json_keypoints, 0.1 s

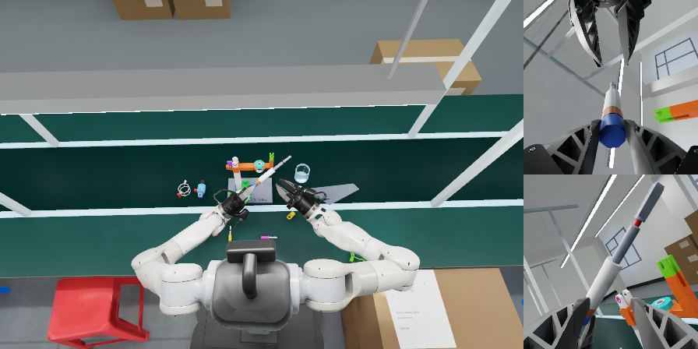R 422 -102 324, 62 74 27, 75 -47 -46, 40. L 428 0 314, 43 -75 50, 65 -12 -75, 21. Camera -152 -30 1395, 50 0 -86, -2 -100 -1
{"right": {"points": [347.2, -190.0, 291.9, 399.0, -87.4, 337.8, 444.4, -115.6, 310.0]}, "left": {"points": [376.3, 89.8, 253.5, 441.7, -2.4, 298.7, 415.0, 2.6, 329.1]}}

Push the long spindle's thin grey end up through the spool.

{"right": {"points": [337.8, -174.9, 297.4, 402.0, -83.5, 350.7, 440.9, -107.7, 310.7]}, "left": {"points": [376.5, 89.9, 253.5, 434.9, -1.1, 306.5, 421.8, 1.4, 321.4]}}
